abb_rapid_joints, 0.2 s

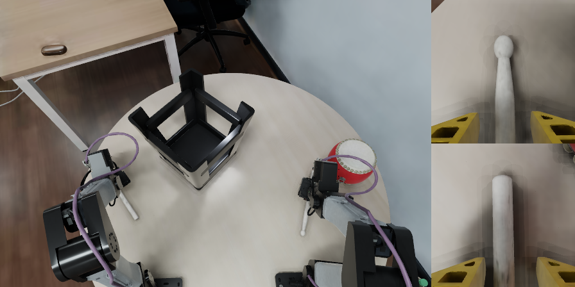R joints -8 82 26 -4 6 11, 285 -291 13, 48 -18 -86, -36 -93 0, 35. L joints 19 97 43 -5 -9 -15, 337 376 19, 43 32 -85, 60 -80 0, 36. Camera -34 17 889, 50 0 -87, -4 -100 -2
T_ROB_R: MoveAbsJ [-8.4,81.7,26.4,-4.4,6.4,10.9], vmax, fine, tool0;
T_ROB_R: g_MoveTo 35.3;
T_ROB_L: MoveAbsJ [19.4,97.4,43.0,-4.8,-9.2,-15.3], vmax, fine, tool0;
T_ROB_L: g_MoveTo 35.6;

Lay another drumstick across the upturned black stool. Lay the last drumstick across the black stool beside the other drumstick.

T_ROB_R: MoveAbsJ [-8.4,81.7,26.4,-4.4,6.5,10.9], vmax, fine, tool0;
T_ROB_R: g_MoveTo 5.4;
T_ROB_L: MoveAbsJ [19.4,97.4,42.9,-4.8,-9.2,-15.1], vmax, fine, tool0;
T_ROB_L: g_MoveTo 5.7;
